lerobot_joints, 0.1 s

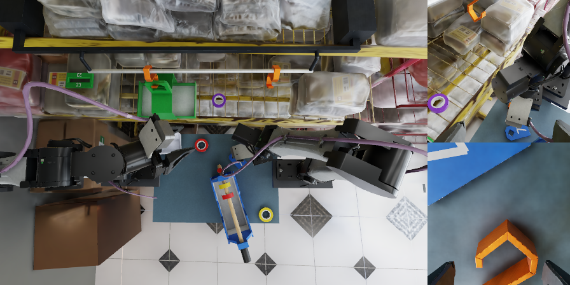R joints 64 90 26 -28 0 -41, 75 -152 -36, -1 -3 -100, 96 27 -2, 57. L joints -87 35 48 -39 -19 -21, 68 73 295, 37 -83 -42, -86 -48 19, 55. Camera 0 -4 775, 13 2 -99, 1 -100 -2
{"right_j1.pos": 64.3, "right_j2.pos": 90.5, "right_j3.pos": 26.4, "right_j4.pos": -27.9, "right_j5.pos": 0.1, "right_j6.pos": -41.3, "right_grip.pos": 63, "left_j1.pos": -86.9, "left_j2.pos": 35.4, "left_j3.pos": 47.8, "left_j4.pos": -38.9, "left_j5.pos": -19.1, "left_j6.pos": -21.3, "left_grip.pos": 62}

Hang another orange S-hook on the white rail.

{"right_j1.pos": 64.4, "right_j2.pos": 91.9, "right_j3.pos": 26.0, "right_j4.pos": -24.3, "right_j5.pos": 0.3, "right_j6.pos": -40.7, "right_grip.pos": 64, "left_j1.pos": -86.9, "left_j2.pos": 35.4, "left_j3.pos": 47.8, "left_j4.pos": -38.9, "left_j5.pos": -19.1, "left_j6.pos": -21.3, "left_grip.pos": 63}
